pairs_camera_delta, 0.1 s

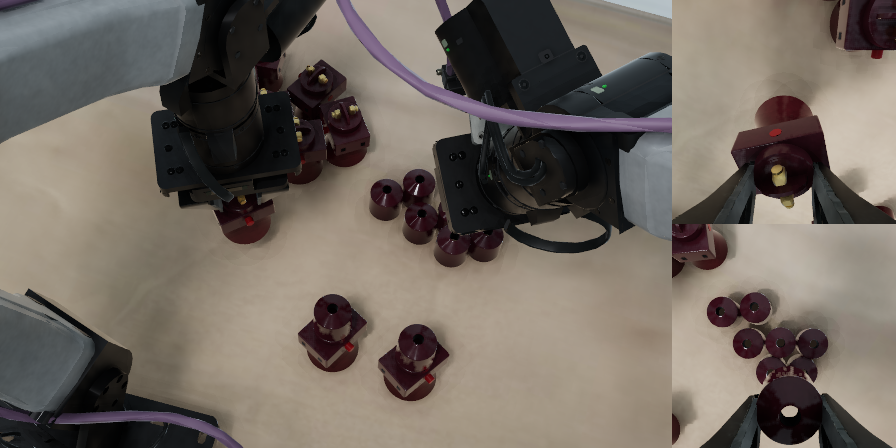R 116 -30 681, -7 5 100, 98 -20 8, 28. L -79 -24 710, 1 42 91, 98 -17 6, 29. Camera 711, 0 -46 -89

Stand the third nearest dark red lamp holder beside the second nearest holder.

R: position x=-6 y=-3 z=+0 rotation rx=+0.6 ry=-7.0 rz=-12.7 grip=-28 | L: position x=-2 y=+34 z=-18 rotation rx=-1.1 ry=-8.3 rz=-13.8 grip=-29
